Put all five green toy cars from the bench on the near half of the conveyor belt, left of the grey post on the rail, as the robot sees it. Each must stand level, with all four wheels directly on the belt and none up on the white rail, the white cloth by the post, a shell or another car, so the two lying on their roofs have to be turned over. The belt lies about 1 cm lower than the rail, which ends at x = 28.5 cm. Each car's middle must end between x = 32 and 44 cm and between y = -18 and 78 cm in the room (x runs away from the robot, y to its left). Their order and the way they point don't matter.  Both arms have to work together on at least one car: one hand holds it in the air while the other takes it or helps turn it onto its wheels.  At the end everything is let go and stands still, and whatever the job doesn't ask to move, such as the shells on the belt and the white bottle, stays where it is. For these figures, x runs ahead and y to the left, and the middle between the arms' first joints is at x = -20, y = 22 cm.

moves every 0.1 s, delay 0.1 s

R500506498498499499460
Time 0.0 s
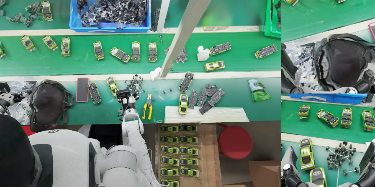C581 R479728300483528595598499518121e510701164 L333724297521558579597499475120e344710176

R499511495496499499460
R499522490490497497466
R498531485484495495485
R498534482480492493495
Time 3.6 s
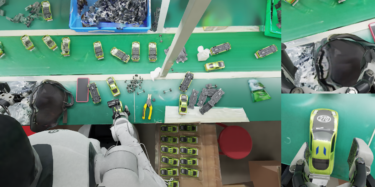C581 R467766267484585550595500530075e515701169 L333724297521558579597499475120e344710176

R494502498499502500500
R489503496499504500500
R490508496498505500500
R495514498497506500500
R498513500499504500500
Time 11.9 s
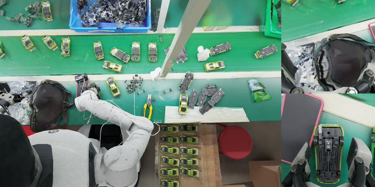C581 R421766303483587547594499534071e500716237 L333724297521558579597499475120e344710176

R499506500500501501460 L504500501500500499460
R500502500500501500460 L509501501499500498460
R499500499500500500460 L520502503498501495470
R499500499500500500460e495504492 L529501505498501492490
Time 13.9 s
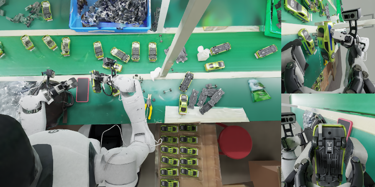C581 R431737316414540531546588514058e502720221 L410729309582517554526404492078e367718196

R517491516493504525490 L543503505495501485500e509500508
R516491516494503523490 L537501504496501488500e501501507
R514492514495502518490e500497512 L529503501497502492500
R513493514496502514490e504496512 L524502501497501494500
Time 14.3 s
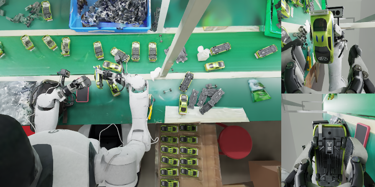C581 R438732322406507533508600502058e498721224 L428730311585503552504400498078e372718199

R510496509498501508490 L516499501498501496500
R506497506499500504490 L511499500e490502503
R504498503 L505499500e488502501
R502499501 L503502498
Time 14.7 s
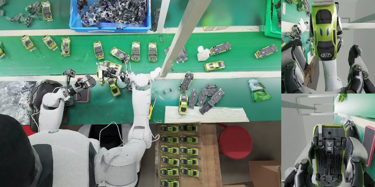C581 R441730325406501533500600499058e499720227 L432730311586500552500400500078e372718200

hold
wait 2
L505501500
L510501501
L519501501
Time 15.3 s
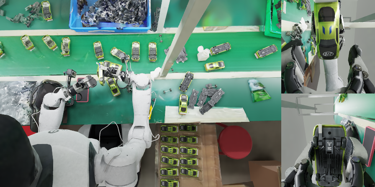C581 R441730325406500533500600500058e499720227 L434730311586501551501400500078e371718201

L525500501e500500503
Re510497499 L524499500e496501504
Re512497500 L520500498
R500502499 L513500499
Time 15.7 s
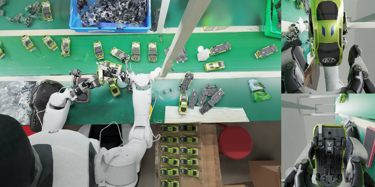C581 R441730325406501533501600500058e500719227 L442731311586501552501400500078e372718202

L509499500
L504499501500499499460e491502503
L502499500500500499460e488502503
Re510497500 L501502498500501501460
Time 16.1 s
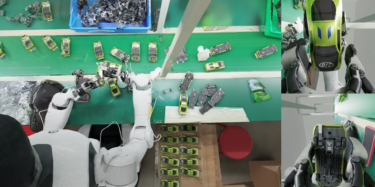C581 R441730325406500533500600500058e502719227 L444730311585500552499400500062e371718203

Re511497500 L501501499500501500460
R500501501500500500520 L501501499500500500460
R499500501500501500520 L501501499500500500460
R500500500500501500516 Le491501502
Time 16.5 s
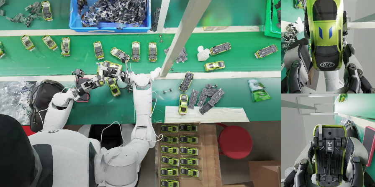C581 R441730325406500533501600501073e504718227 L445731311585500552500400500058e369719203

Le490501503
R507502499 L493500500
R514502500e513495501 L486499500
R531502497499501497500e523492496 L468502505500500505490
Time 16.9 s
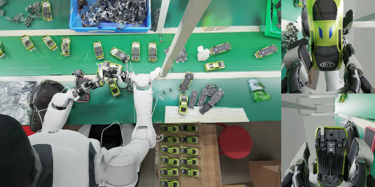C581 R442730325406500534500600500076e505718226 L444731311586500551500400500058e366719204

R544504493499502494500 L455505509500500511490
R555507480499504489500 L442508521501499518490
R559512468498505485500 L438511528501499522490
R560514460497506481500 L436512533501499526490
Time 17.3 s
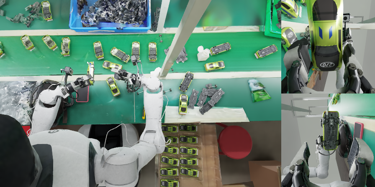C581 R464732318408513538514599498076e519713217 L422736317584521551523403502058e354718208

R558515458496507479500 L437513533501499529490
R558515459496507477500 L439512531502499530490
R559515461496507475500e531462451 L440511528501500531490e468487529
R562515468496507474500 L443512523500501531490e471485527
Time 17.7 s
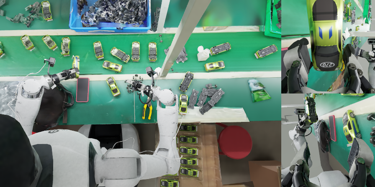C581 R488738303422543546544589490076e532702198 L396744328566555551563422503058e340715218

R563515474496508474500 L443511522501500530490
R566514485496509474500 L440514520501500530490
R568513493496508474500 L439515518500501530490
R568511504496508474500 L437518517500501530490
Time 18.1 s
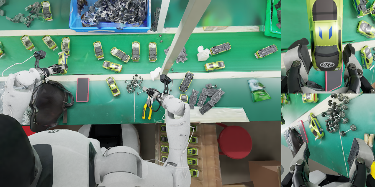C581 R516744296451571550572566478076e539691189 L372750336536579550590457503058e330709228

R568511511496508474500 L436519517500500529490
R566510519497508475500 L444524514500500523490
R565510524497508475500 L453527512500500519490
R563509528497507477500 L468529507500500514490
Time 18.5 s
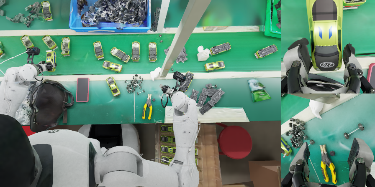C581 R545749303487586550587534465076e545683195 L349760341507586550600491503058e325704233

R562509529497506479500 L480528505500500509490e507502504
R559508528497505482500 L491521503500501505490e508504502
R555507526498504484500 L497514502
R545505522499503488500e496510528 L497505502
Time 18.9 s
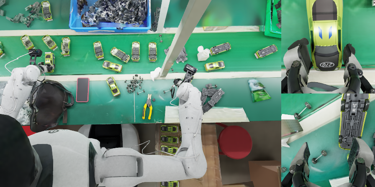C581 R569754313514588546590508457076e549678209 L344769342499587549600500502058e327704235

R534505519500503492500e492517523 L498501501
R518507513500502496500 L499499502
R508508508 L499499502
R502505504 L499498502
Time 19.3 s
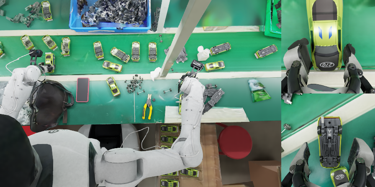C581 R579756318523587544589500455076e548681216 L344770342499587549600500502058e327704235

R499501501 L499498502
L499499501
hold
hold
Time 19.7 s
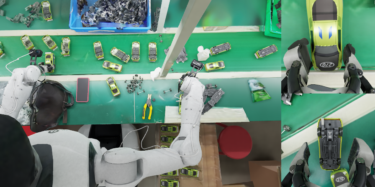C581 R579757318522587544589500455076e547683217 L344770342499587550600500502058e327704235

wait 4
R503506505 L499503501
R506512509 L499506502
R503521508 L500509501
R501526506 L502509501
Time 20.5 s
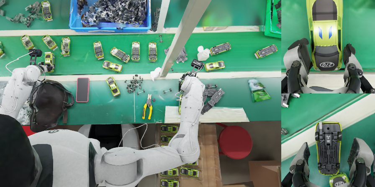C581 R581761321523587544589500455076e545685220 L343771343499587550600500502058e327704235

R499522502 L501507501
R498514501 L501505501
R500505501501499499460 L501503500500500500514
R499502501500499500460 L501502500500500500513
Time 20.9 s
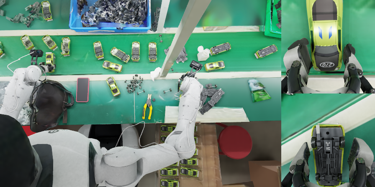C581 R581767321523587545589500455069e543688222 L343773344499587550600500502059e328704236

R499501500500499500460 L501502499500500500511
R499501500500500500460 L501502499
R499494500500500500460 L501498499
R499487500500500500460 L501494499
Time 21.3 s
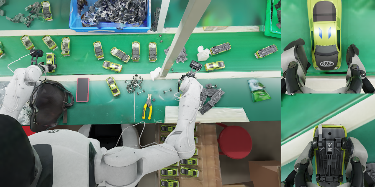C581 R580767321522587545590500455058e544687221 L344773344499586550600500502070e328704236

R501471501 L500483499
R501460500 L498475499
R492458495 L502465499500500496507
R482464488 L507460498500500492507
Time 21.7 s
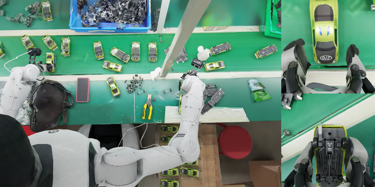C581 R580755321523586545589500455058e547682218 L344765343500587550600499502071e326703235

R462477475500497504490 L516458496501499488500
R451486467500496508490 L525460492501499485500
R466496474499496505490e502495473 L516477494501500491500
R462499471500495509490e492516466 L520482492501500489500
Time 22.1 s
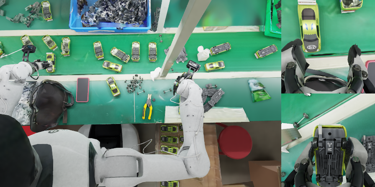C581 R565746312515587547590507458058e550674205 L353749341515585551598481502077e324703233

R449497466502495515490 L534479485500500482500
R441496463503494519490 L542478481501500478500
R440496464503494521490 L542483479501500477500
R438495471503493523490 L541488478500500477500
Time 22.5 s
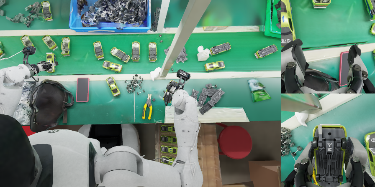C581 R542745298488586550589532466058e544682190 L369741334540576551588453501077e327707227

R436495476503493525490 L540490478500500477500
R437494490503493525490 L540492477500499477500
R439494502503493524490 L539493477500499477500
R437492515504492525490 L539494476500500477500
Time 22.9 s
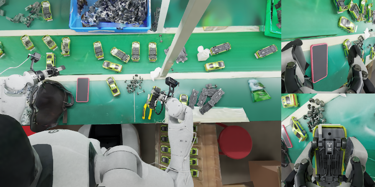C581 R518743292457575550577559476058e538689184 L384737326560561551571430501077e333713218

R436491522504491526490e491527526 L539494476500499477500
R435490525504491526490e487530531 L540495476500499477500e535511469
R434488526505492526490 L541495475500500476500
R434488524504492525490 L543495475500500477500
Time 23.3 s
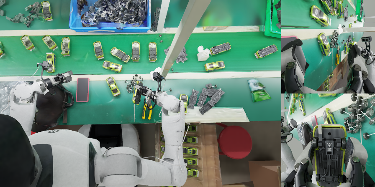C581 R489739301425547546548587489058e533701195 L403732316579533551539408499077e347717205

R434488524504492524490 L543497475499499478500
R434487524504493523490 L543497476499500481500
R434486524503493522490 L540499479499500484500
R440487521503494517490 L535499485499500487500
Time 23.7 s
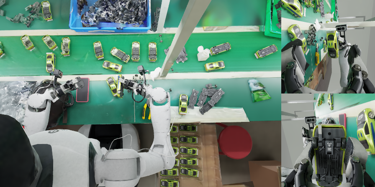C581 R462735310409518539518598496058e522711208 L420730307585511552513401499077e359718196

R447488520503495514490 L532500488499500490500
R458490516502497510490 L525500492499500493500
R465492512501498508490 L521500494499501495500
R477494508501499505490 L514500498500500496500
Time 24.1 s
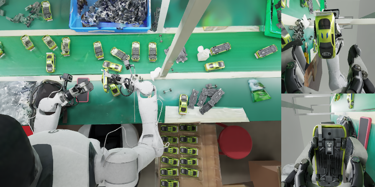C581 R445731316406503535503600499058e512717217 L430730304586502552502400500077e365718194

R485496506501499503490 L509500499
R494497504 L504501499
R497498502 L502501499
hold
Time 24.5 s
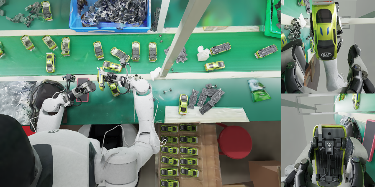C581 R441731318406500534500600500058e509718220 L432730304585500552500400499077e367718194

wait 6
L505501500
L510502500
L518501500
L524500501499501500500
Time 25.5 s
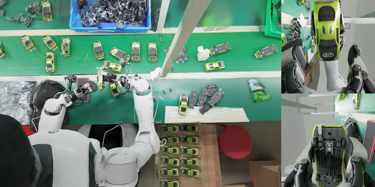C581 R441730318406500534500600500058e508718220 L436731303585500552501400500077e368718194

L524498501
L519498501e499501506
L512499501e494502505
L508501500
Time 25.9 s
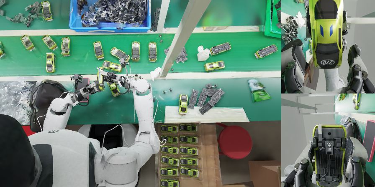C581 R441730318406500534500600500058e508718220 L444730304586500552500400501077e370718195

L503500500500500500460
L501500500501500500460
L500499500501500500460
L500500500500500500460e491501503
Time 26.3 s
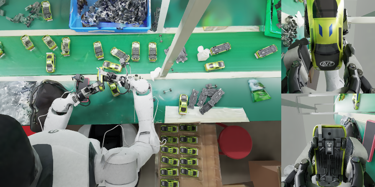C581 R441730318406500534500600500058e508718220 L445730304586500552500400500058e370718196

R500499500500500500519 L500500500500500500460e490502503
R500499500500500500519 L500500500500501500460
R500500500500500500516
R501502499
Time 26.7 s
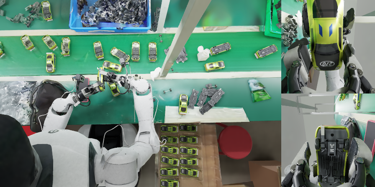C581 R441730318406500534500600501074e509718220 L445731303586500551500400500058e368718196

R508502500 L491499501
R515501500 L484500500
R533503497500501496500 L467501505500500505490
R547505493500501493500 L453503509500500510490
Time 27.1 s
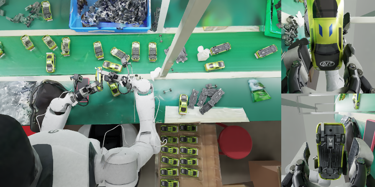C581 R447730317406501533501600500075e513716218 L439731304586502551502400501058e363718197

R558511482500502487500 L439503520501499515490
R562516472501503483500 L434503526501499518490
R564519467501503478500 L431503531501499522490
R564519466500504476500e542465460 L432504533501500525490
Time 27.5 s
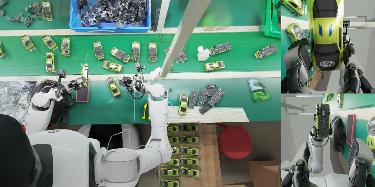C581 R468734310409518536520598501075e523710210 L417734311583521551523403502058e351718201

R565517469500504474500e538461461 L432504533501500526490
R566518469500504472500 L432506531501500527490
R567516471501504471500 L431510528501500529490
R567515471500504470500 L431511527501500529490e469483527
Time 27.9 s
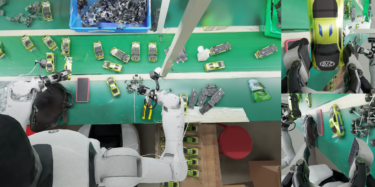C581 R498742297428554543560580500075e537695193 L386739324566555551563422502058e334713214

R567514473500504470500 L432514524500500529490e473482525
R567514474501504471500 L432515523500499528490
R567513474501505472500 L432518520500500528490
R567513474501505472500 L433520518499501527490
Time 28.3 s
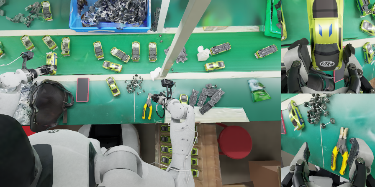C581 R526748286460578547588548496075e539686181 L358746333538577551589455502058e323706223

R567512475500504474500 L433522517499500525490
R566512475500504476500 L433524517499500524490
R562511477501504480500 L442528514499500519490
R558511477500503484500 L450530512500499515490
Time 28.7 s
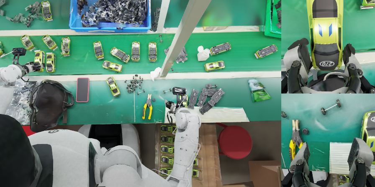C581 R553753277492586550599515491075e536683173 L332756340511586550599487501058e318701229

R547511481500502488500 L465531508500499511490e506501509
R538511485500502491500 L478531505499500508490e509504508
R522510490500501495500 L493523503499500504490
R512510494499501497500 L497514501
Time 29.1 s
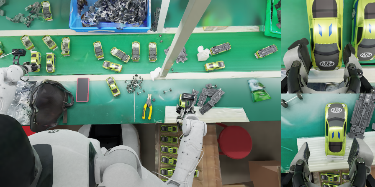C581 R568756272504586550599502489075e535682170 L322767342500587550600499502058e320700232

R504507497 L500505501
R501502500 L499501501
hold
hold
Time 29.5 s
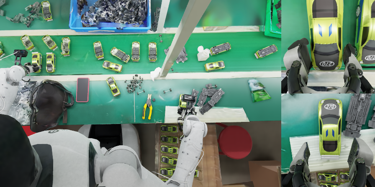C581 R569758271506587549599500488075e535682170 L321770342499587549600500502058e321701233

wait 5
R500504496 L500503500
R500507492 L500506501
R499517488 L500509500
R499525487 L501509501
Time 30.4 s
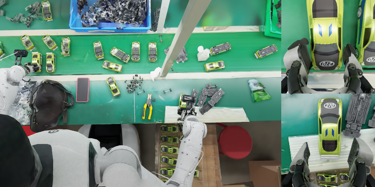C581 R570760270506586550599499489075e534683170 L321771343499587550600500502058e321701234

R499526491 L500507500
R499522496 L501504501
R499514499 L501502501500500500514
R499509500 L501501501500500500513
